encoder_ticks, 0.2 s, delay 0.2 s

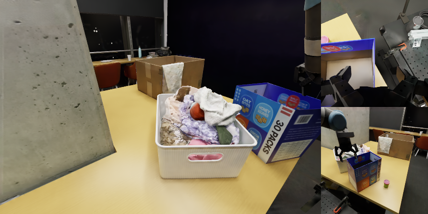R joints -201 -83 106 -103 -117 109, 454 -146 263, -29 -38 -88, -80 60 1, 85. Camera 520 431 425, 66 -59 -47, -68 -74 -2
-234,1102,3250,873,718,3283,85

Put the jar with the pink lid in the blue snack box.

-235,1098,3247,875,718,3282,85
